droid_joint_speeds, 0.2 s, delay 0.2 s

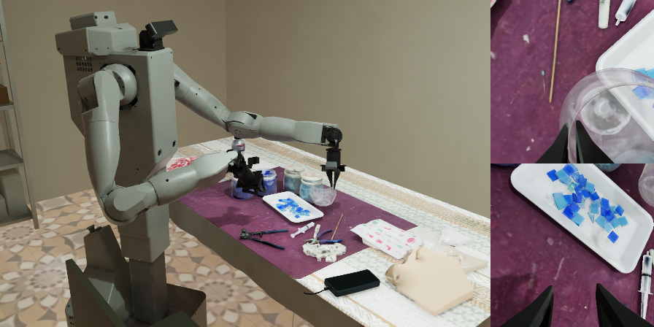R joints -24 -30 48 109 15 -45 47, 516 49 129, 34 55 -76, 94 -14 32, 35. L joints 49 20 -31 -51 -35 12 83, 779 207 123, 10 -33 -94, -99 -9 -7, 6. Camera 1049 -1593 876, -32 88 -34, 94 34 0

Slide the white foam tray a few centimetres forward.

[-0.71, 0.26, 0.67, -0.63, 0.10, 0.53, 0.64, 0.61, -0.02, -0.01, 0.00, -0.03, -0.01, 0.03, -0.01, 1.00]
